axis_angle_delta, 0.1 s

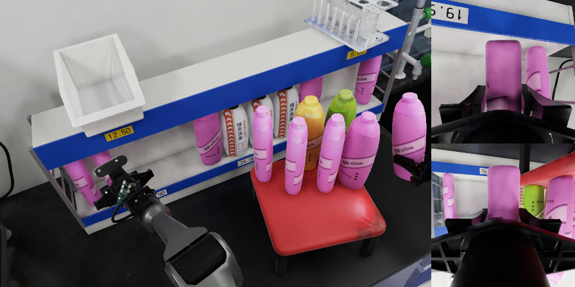R 272 -240 225, 93 19 -32, -21 98 -2, 44. L 580 436 175, 84 20 -50, -24 97 -1, 45. Camera -99 369 905, 67 -22 -71, -41 -91 -10

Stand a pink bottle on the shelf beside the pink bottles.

right position: 3.4 -1.7 -0.3; rotation: 0.10 0.11 -0.99 4.5; gripper: 3.3
left position: 1.8 0.4 2.4; rotation: 0.28 -0.96 -0.01 10.6; gripper: 3.4
